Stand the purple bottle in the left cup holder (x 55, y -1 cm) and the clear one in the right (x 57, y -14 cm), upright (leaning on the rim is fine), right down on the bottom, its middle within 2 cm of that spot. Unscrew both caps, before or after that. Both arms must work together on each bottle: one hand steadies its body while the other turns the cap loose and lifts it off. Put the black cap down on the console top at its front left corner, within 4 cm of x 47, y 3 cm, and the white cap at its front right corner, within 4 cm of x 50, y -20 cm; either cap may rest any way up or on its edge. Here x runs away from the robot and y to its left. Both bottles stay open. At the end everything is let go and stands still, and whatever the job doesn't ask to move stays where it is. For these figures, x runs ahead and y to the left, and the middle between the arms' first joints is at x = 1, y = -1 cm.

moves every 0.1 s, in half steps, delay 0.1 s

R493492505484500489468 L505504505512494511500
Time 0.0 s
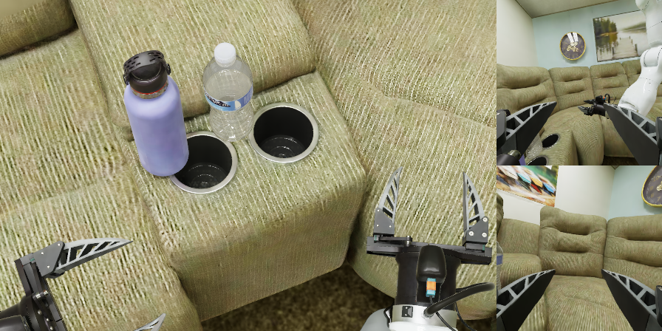C566 R558716342511485598598488487081e570659237 L474684300590488541542516411081e404636218

R486486507467498479469 L508510510527488520500
R483472505459492471483 L514514511543484531500
R490480498468494477500 L513510507526490522500
R489472502466492475500 L517510507534486525500e541536447
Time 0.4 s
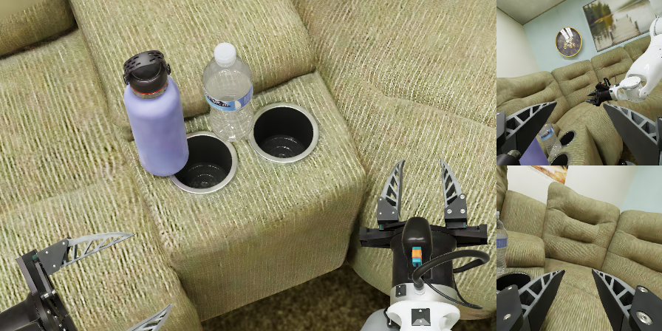C566 R554714344508507599595470494050e578656229 L475686302589493546544540420081e406637215

R490486500467494479500 L511510506527488520500e537530456
R482464509462486474500 L519516506531484527500e549536451
R478476510446480463500 L522524513546482544500
R481462513464484474500 L517510507533488527500
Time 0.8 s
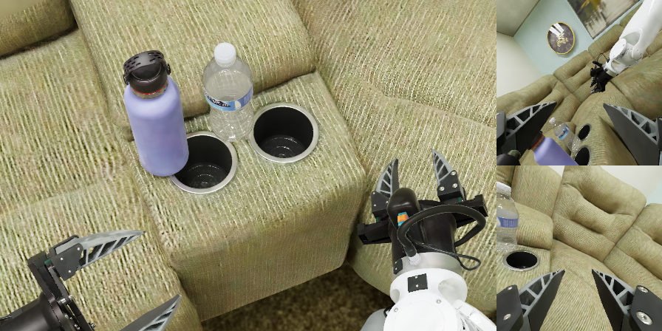C566 R551712344506536593587452514050e586653227 L477688305585501553538568437081e413643207

R478456516462478476500 L521514508534488531500
R473464515442468466500 L521518518548484546500e536518473
R469434534444458464500 L527516520553484553500e525510478
R486434540446456465500 L527518516550490557500
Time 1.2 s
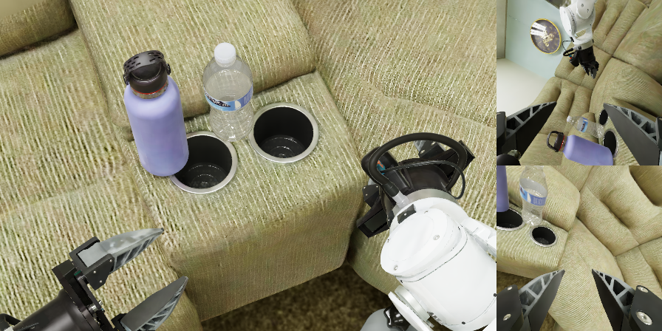C566 R546708344501570571569448551050e596648241 L480692309578508563518592466081e421648200

R490444541475474481500 L517506507529496530500
R519450536461464470500e552280727 L519508508526496532500
R532440545445450460500e505254721 L519518518540492555500
R523426558444432456500e467254697 L527516518545494562500
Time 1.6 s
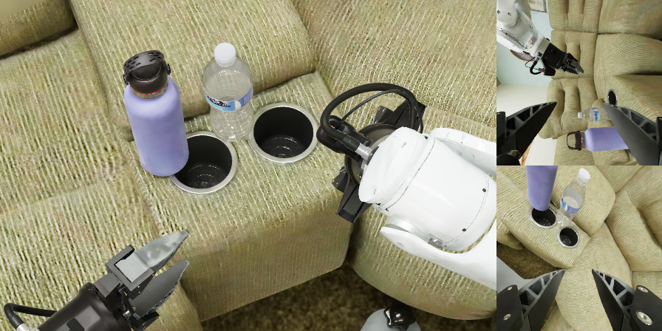C566 R534704344491585552548458577050e604630272 L483696312570516570485599493081e424648199

R518414565444416454500e434254676 L525516517543496562500
R513404576461398449500e419272647 L525518519540498565500
R510398584480384449500e411296617 L524516521538498567500
R505400587502378449500e416332583 L524512523536500566500
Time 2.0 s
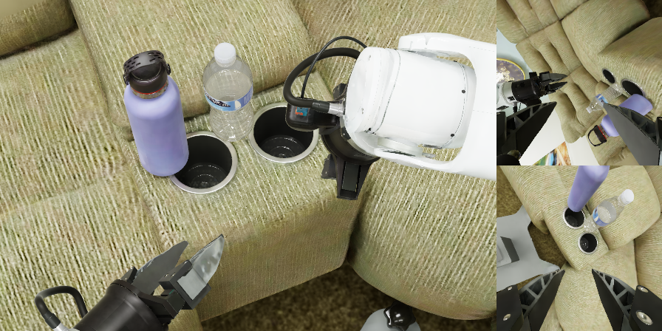C566 R526701345485595526505475597050e597607294 L487700316557524578440577520081e426650199

R491412584519382457500e428378553 L524514523533500568500e497506526
R460432569527408475500 L522514525533502572500e496508532
R443468531520418484500 L522512525530506573500
R446480524518420481500 L519510526527504571500
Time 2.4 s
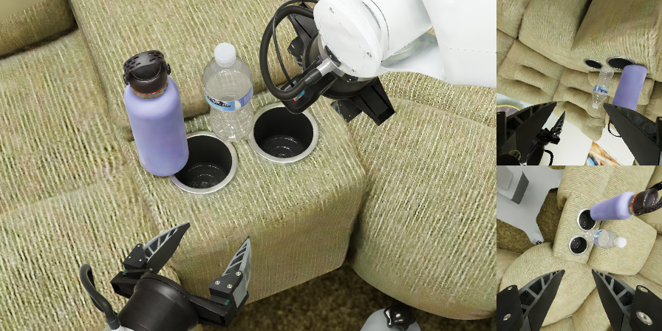C566 R521688357489596526431474567050e585586304 L491705320543532584411528535081e426651204

R445478528520420482500 L522512525525504570500
R444478525520420480500 L518510520517506556500
R444478525522420480500 L517506518512504541500e487500556
R442480525523420478500e459486510 L508502512508502522500e475494552
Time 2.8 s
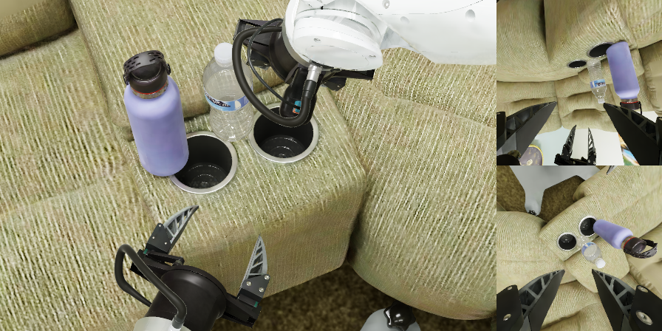C566 R510685362485594531403481512050e576581307 L495708324530536588410481538081e428654210

R444484525523422476500e458490508 L498496512502502509500
R440514535522430480500 L490498508
R442544543520438480500
R463562531509466485500 Le480490527
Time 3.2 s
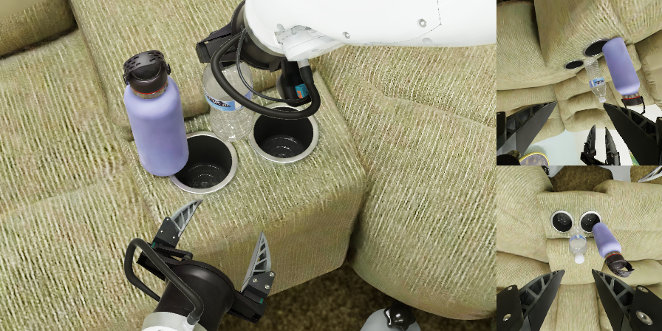C566 R499684369480590538410499457050e567581309 L495708325528537589412474539081e425653216

R476564518501490494500 Le478488530
R491542506 L495494507
R498520498 L495496505
R500504500 L500500500
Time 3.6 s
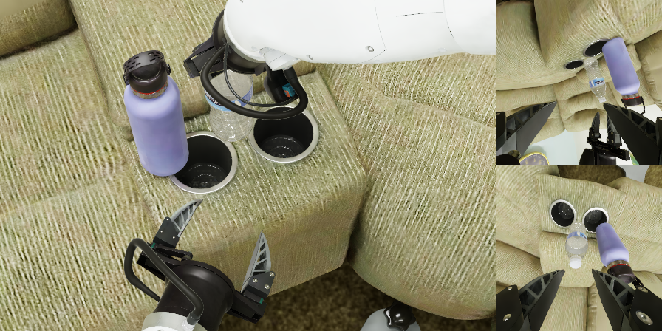C566 R494693373481590538415504448050e558587310 L495708325528537589412474539081e423652219

hold
hold
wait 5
R498514508496500499500
R495526515494500499500
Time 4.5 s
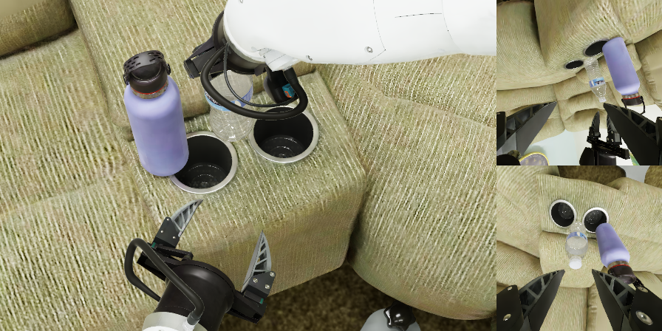C566 R494694373481591538415503448050e557588310 L495708325528537589412474539081e423652219

R492542521495500497493
R489554522493500496493
R491550516
R492538509
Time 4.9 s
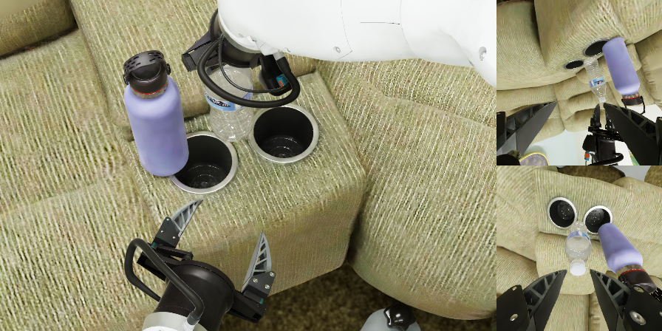C566 R493701378482592534415503448044e550595310 L495708325528537589412474539081e423652219

R494522501500500500460
R498510500500500500460
R498502500500500500471
R500502500500500500473
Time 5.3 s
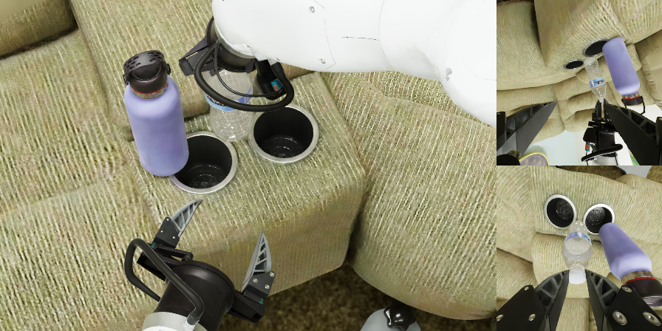C566 R492705379482593533415503448027e547599309 L495708325528537589412474539081e423652219

R500502498500500500473
R500502498500500500473
R501482496
R502462492
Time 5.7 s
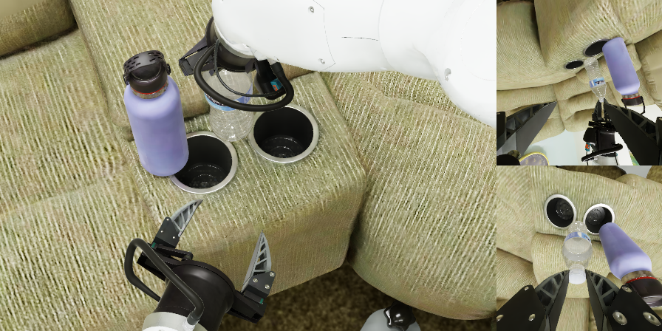C566 R492705378482593533415503448027e548598309 L495708325528537589412474539081e423652219

R507440473503508507490
R515426458506514511490
R524450433505518515490
R528472424507524518490
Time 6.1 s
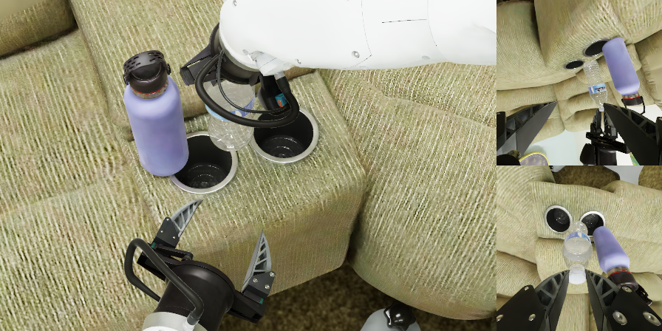C566 R494697370481591536412500453027e558590310 L495708325528537589412474539081e423652219

R532492411504526519490
R529496408504524521490
R528498410504524521490e577518483
R530502410504522519490e569528479
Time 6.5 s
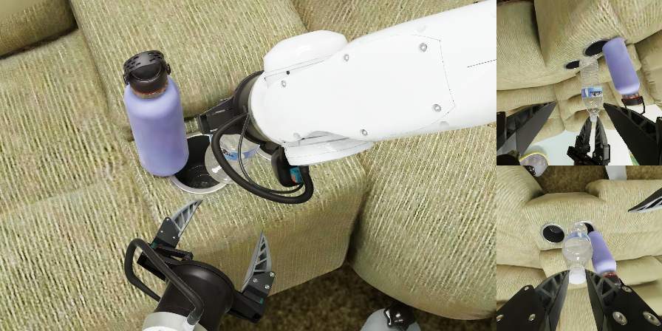C566 R500695352475586544406489469027e573588309 L495708325528537589412474539081e423652219

R526504424501518516490
R520504439500514512490
R509500473500508508490
R502500490
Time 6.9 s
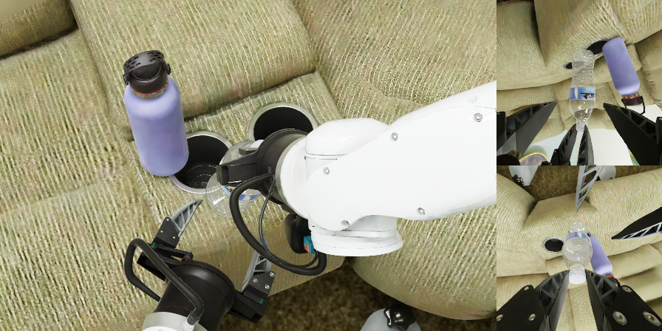C566 R504696339472583549404480480027e582592306 L495708325528537589412474539081e423652219

R500494502
R497494504
R497494504
R497494504
R497494504
R497494504
R497494504
R497494504
R497496504
R498496502
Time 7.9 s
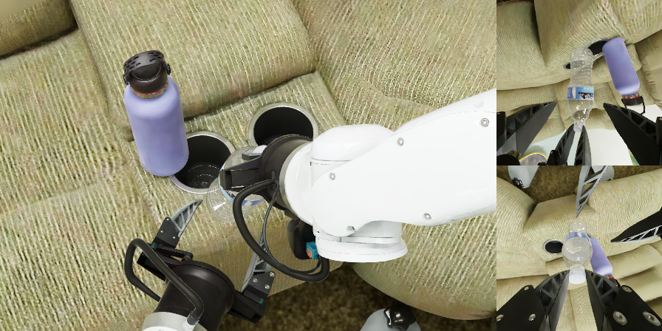C566 R505696338472583549404479481027e583592305 L495708325528537589412474539081e423652219

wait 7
L503504515
L509506528
L518510551
L522514564e526508562
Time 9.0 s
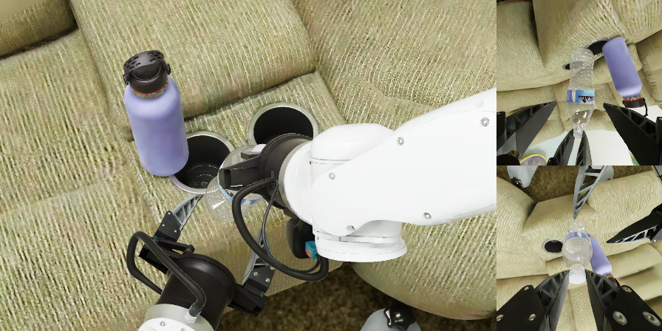C566 R504695338471583549404478481027e583592305 L496710329528537589412474539081e425652222

L523514568e527504569
L523510570
L520506553
L520504535
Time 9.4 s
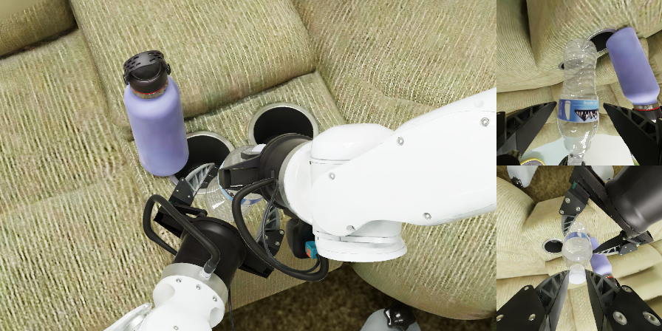C566 R504695338471583549404478481027e583592305 L499714341527537589412473538081e430654233

L511502516500500498460
L507498507500500500460
L504498503500500500460e496496511
L504498503500500500460e496496511
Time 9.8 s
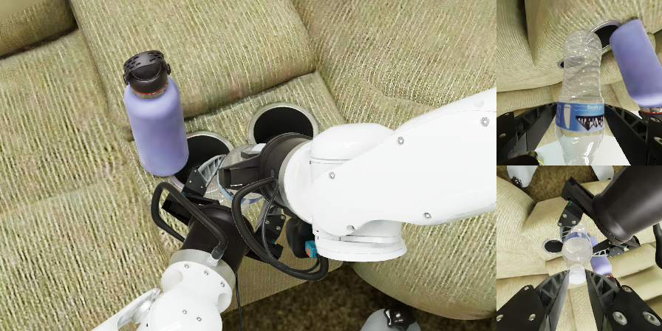C566 R504695338472582549404478481027e583592305 L501715344527537589411474538067e433654235

L502498502500502500460
L502498500500502500460
hold
R498502498492498498490
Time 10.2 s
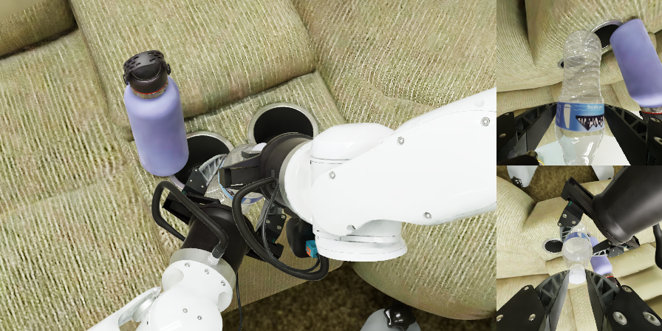C566 R504695338472582549404478481027e583592305 L501715344528537589412474539067e433654237

R500502498485496495490
R500500500475494495490 L502496502
R500498500467492493490 L502496502
R500496502465492493490 L502496502
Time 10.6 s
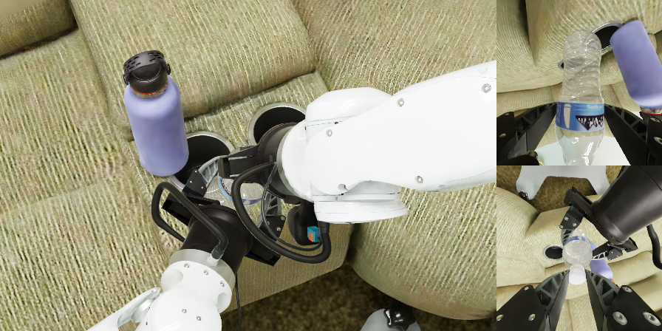C566 R504696338473590535404479480027e583590305 L501715343528537588412474539067e432654237

R500496502465492493490 L502496502
R499498504473494494490 L500496502
R497498504480496496490
R497500504495484497490
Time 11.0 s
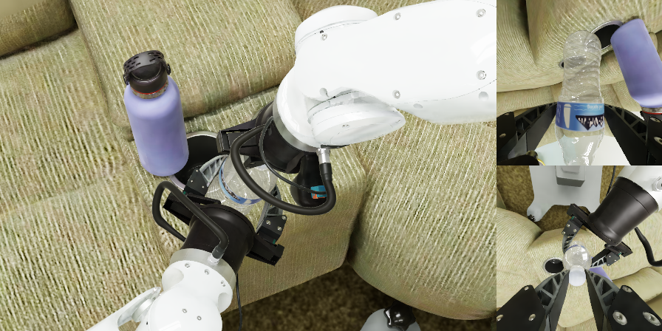C566 R505695338476596512404479480027e581587306 L501715344528537588412474539067e432654237

R497500504505474497490
R502500502511456494490
R502500502516442493490
R502500502516440493490e500496500
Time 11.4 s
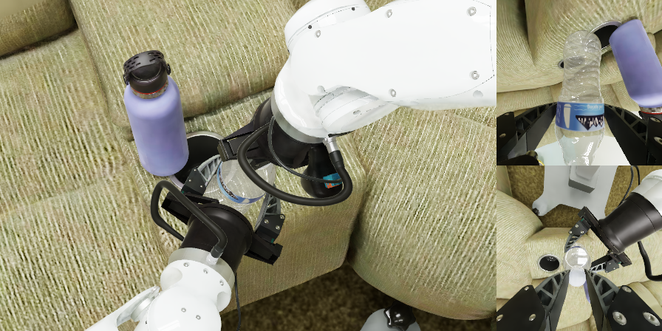C566 R504695338476597510412483455027e579586307 L500715344528537589412474539067e432654237

R502498500516440493490e502498500
R502500500515440495490
R502500500513440495490
R502498500514440493490
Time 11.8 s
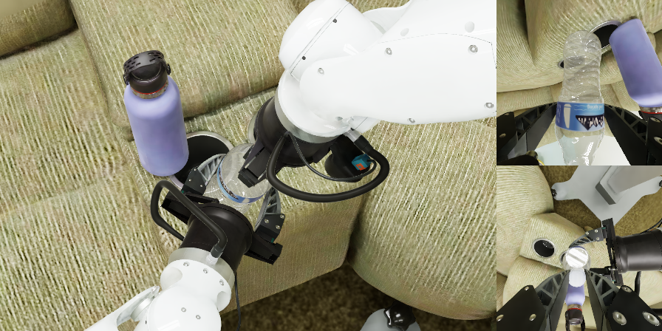C566 R504695338476596510441493419027e578585307 L500715344528537589412474539067e432654237

R500498502516440493490
R500498502516440493490
R500496502516438493490
R500496502516438493490
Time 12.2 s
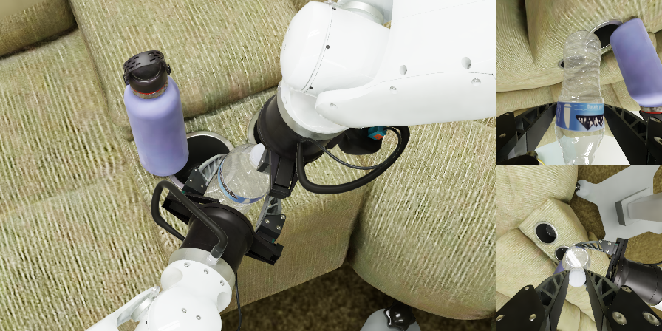C566 R505695338476597509483505402026e575580307 L501714344528537589412474539067e432654237

R500496502518438493490e481480502
R500498502518438493490e482482500
R500498500516440493490
R500496502516438493490
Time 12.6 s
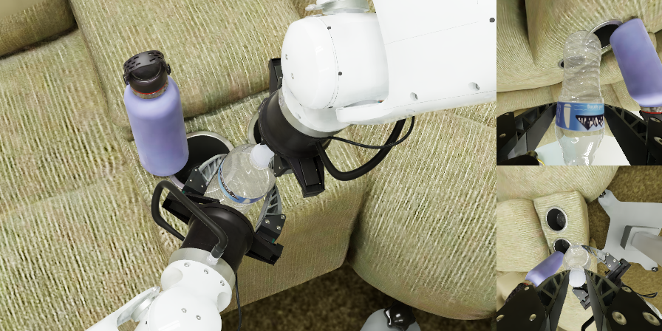C566 R505694338476597510529517406026e571576308 L501714344528537589412474539067e432654237

R500498502516438493490
R498498502516438493490
R500500502516438493490
R500498502513446495490
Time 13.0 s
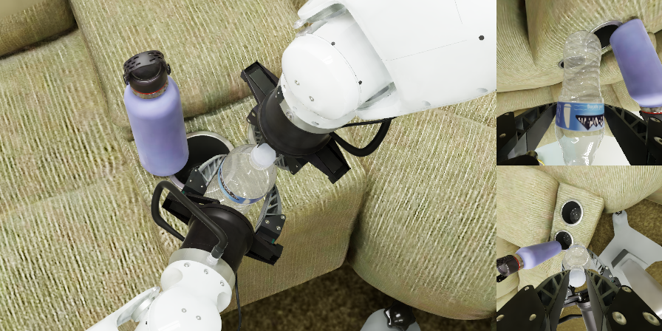C566 R505694338476597510569524432026e565571308 L501715344528537588412474539067e432654237

R500496502511456494490
R500492500507476497490
R502486500502494500490e509492496
R504484499
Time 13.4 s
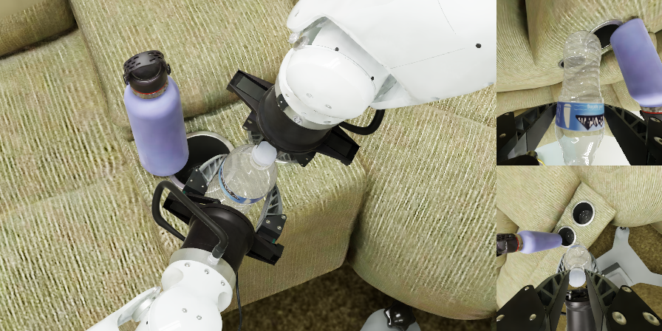C566 R505693338476597510584525453026e562568307 L501714344528537588412474539067e432654237

R506484499
R504490501
R504496503
hold
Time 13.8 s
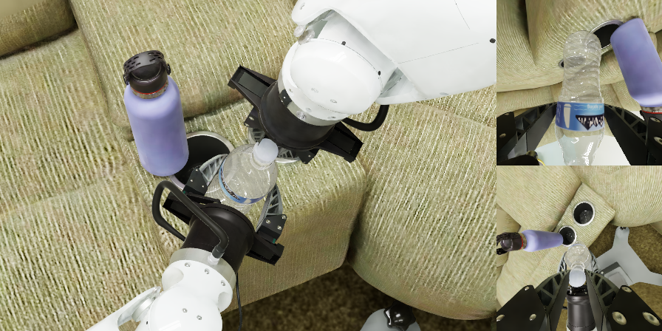C566 R505690337476597510584526453026e564567307 L501714344528537588412474539067e432654237

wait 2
R522506513498518502490
R542512525497536505490
R571520541494560509490
R590526551489576512490
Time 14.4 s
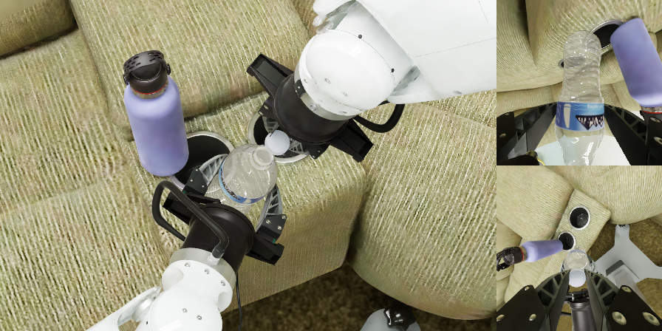C566 R510691341475596513574527438026e569569306 L501714344528537588412474539067e432654237

R593534553489580514490
R588540550489580516490
R567556540488580518490 L500504510499500496490
R554570533488580518490 L500506518496500489490
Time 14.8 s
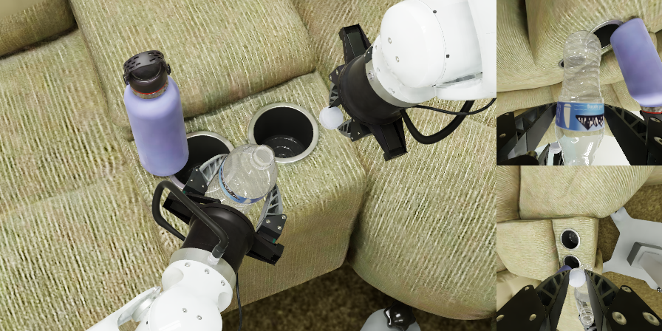C566 R526697352474594520525527407026e582577305 L501715344529537588412474539067e433654237

R533594517486578520490 L500506533493498484490
R520610510486578520490 L504506540492498480490
R510624500484576521490e500620492 L505506544490498478490
R507630495483574523490e491624484 L505506544490500478490
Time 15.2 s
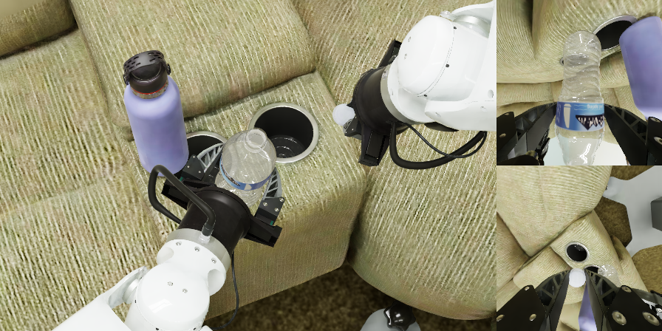C566 R530712360472592529465519408026e585594304 L501716350533538586409488540067e435654240

R508644491484568521490 L503504537493500482490
R504654491486560520490 L502504529495498487490
R494634491489538512490 L503502515497498493490
R493616484493516505490 L503498505e498496510
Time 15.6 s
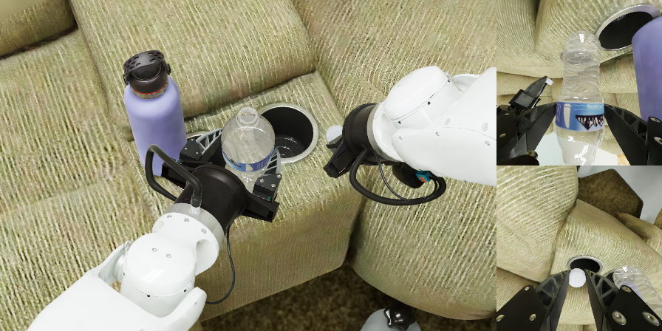C566 R531737363472590535426503433026e579617300 L502718356537538585408500540067e438653244

R490576490 Le495496507
R495552487
R495526493498500500520
R497514493498500500520
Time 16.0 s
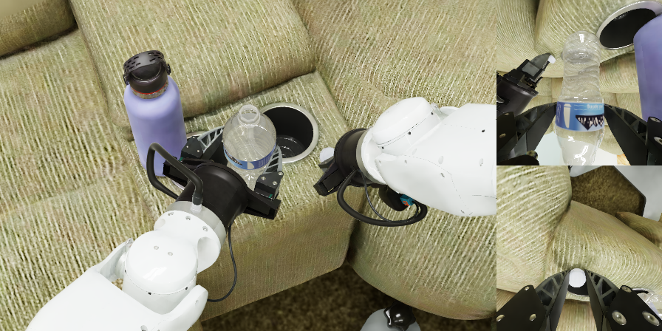C566 R530750362472590534423500436028e569629297 L502717356537538585408500540067e438653245

R499506496500500500516
R501504496
R501504496
R503504496
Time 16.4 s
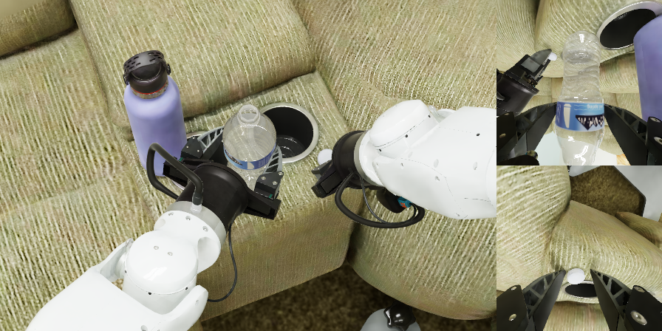C566 R530751362472590534423500436045e568631296 L502717356537538585408500540067e438653245

R503504496
R503504496
R503504496
R503504496
R502502498
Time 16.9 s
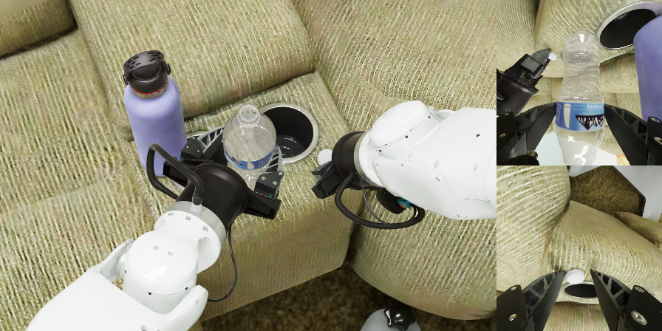C566 R530751362472590534423500436045e568630296 L502717356537538585408500540067e438653245

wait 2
R508476491
R516452483
R514412480502498502500
R512384482504494503500
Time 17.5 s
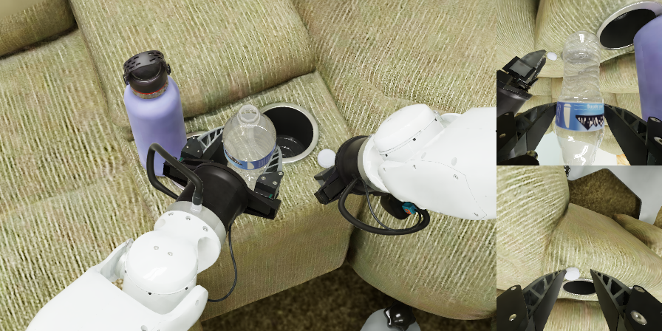C566 R530746358472590534423500436045e576624298 L502717356537538585408500540067e438653245

R493370486505490505508
R479366494509488508508
R466368495510484510500
R466370495510484510500
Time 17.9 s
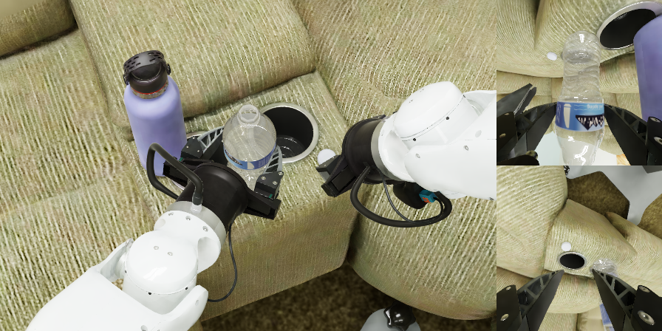C566 R527722353465588534429499430053e592607298 L502717356537538585408500540067e438653245

R462372494511486508500e552448476
R458374494511486508500e546458473
R433400497508488510500
R414426501509488508500
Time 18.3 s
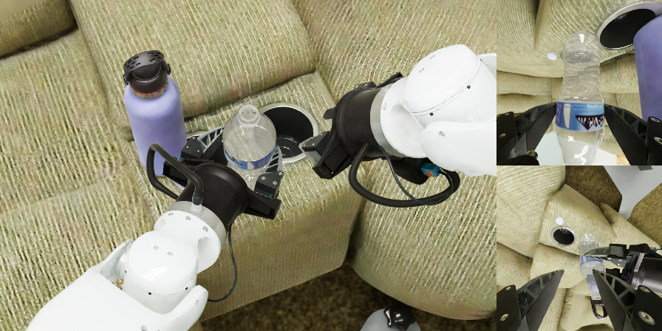C566 R518698350457583535437500422053e599598295 L502717356537538585408500540067e438653245

R406484510505492505500
R413530517
R443548511
R462542505
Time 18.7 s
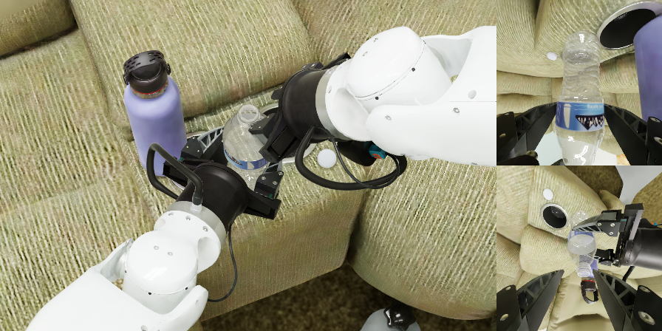C566 R503696354453581536440500420053e592599300 L502717356537538585408500540067e438653245

R485524503498498500460
R492510498498498500460
R498502500500500500461
R501502504500502498469
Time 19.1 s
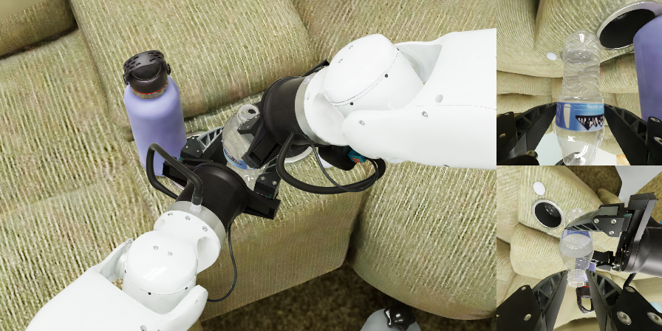C566 R499700354452581534441499419031e587602302 L502717356537538585408500540067e438653245

R501502504500500498469
R504502503500500498469
R504502503
R504502503
